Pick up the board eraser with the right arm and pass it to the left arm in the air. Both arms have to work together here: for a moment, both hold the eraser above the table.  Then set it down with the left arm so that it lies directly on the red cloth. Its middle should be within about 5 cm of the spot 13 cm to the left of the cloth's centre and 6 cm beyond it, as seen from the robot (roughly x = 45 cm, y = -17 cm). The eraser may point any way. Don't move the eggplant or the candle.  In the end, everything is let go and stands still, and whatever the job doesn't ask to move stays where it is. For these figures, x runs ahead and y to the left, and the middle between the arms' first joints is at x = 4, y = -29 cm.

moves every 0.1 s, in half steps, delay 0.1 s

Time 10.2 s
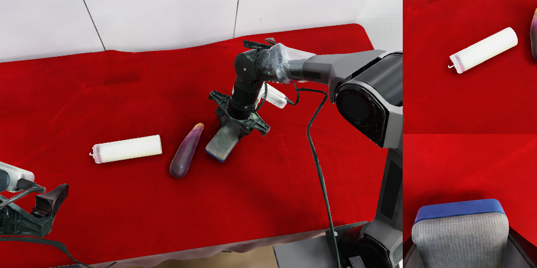C564 R518671335489598485578499437049 L435608286516574565596504472100

R482440516509502507490 L549488580492518513500
R482438516509504507490 L554494578492518513500
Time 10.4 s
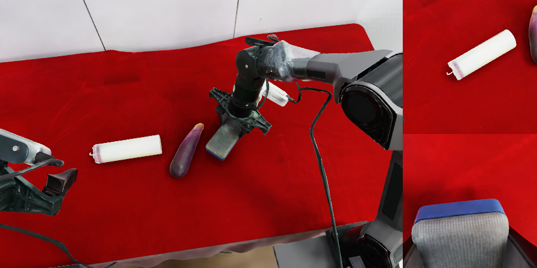C564 R518668335488598485578500437049 L438607292517577561594507466100

R479436517509504507490 L554500576492516513500
R477436517509504509490 L559506573492516511500
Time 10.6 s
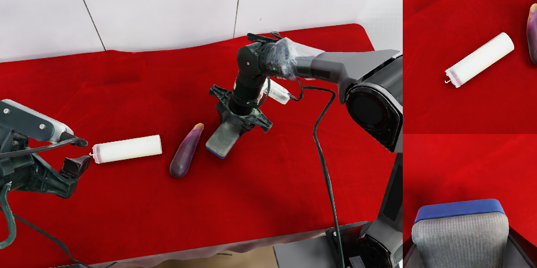C564 R518666335488598486577501437049 L442607298516580558592509461100

R477436517509504509490 L561510569494518511500
R478436515509504509490 L564516565494516511500
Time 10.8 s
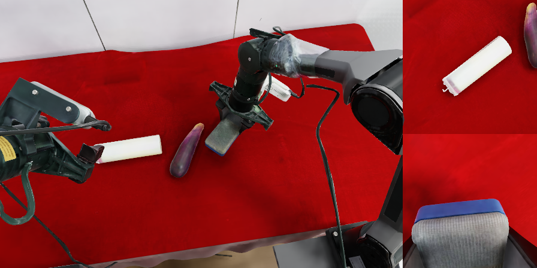C564 R517663336487598487577502436049 L447609304516583554589511456100

R476434515511506512490 L568520562496518512500
R474434515510506514490 L568522560496518512500
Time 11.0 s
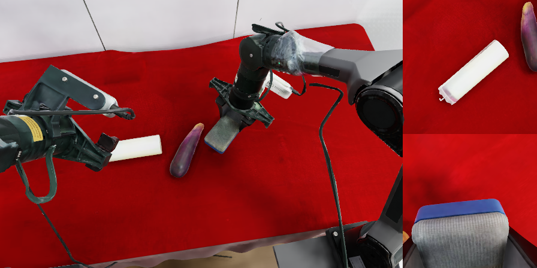C564 R517660336486598488577503436048 L452611309515585550587513452100

R470438516510508514490 L569526554496516512500
R466440515508508515490 L570532550496516512500
